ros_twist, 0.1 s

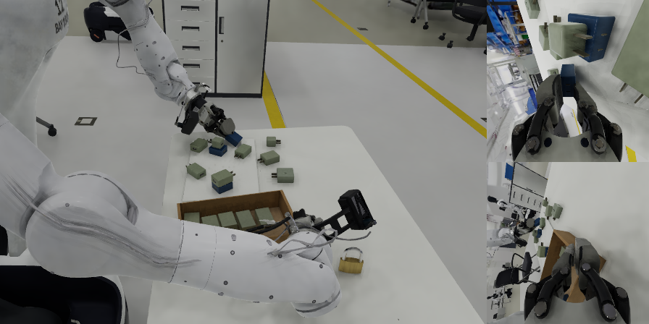R 543 -86 72, 28 88 -39, 38 -48 -79, 0. L 416 362 36, 68 -52 -52, -47 24 -85, 21. Camera 344 -656 612, 10 83 -55, 99 -12 0

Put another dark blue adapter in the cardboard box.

right_twist: {linear: {x: 0.000, y: 0.000, z: 0.000}, angular: {x: 0.00, y: 0.00, z: 0.00}}
right_gripper: {position: 0.000}
left_twist: {linear: {x: 0.000, y: 0.000, z: 0.000}, angular: {x: 0.00, y: 0.00, z: 0.00}}
left_gripper: {position: 0.036}
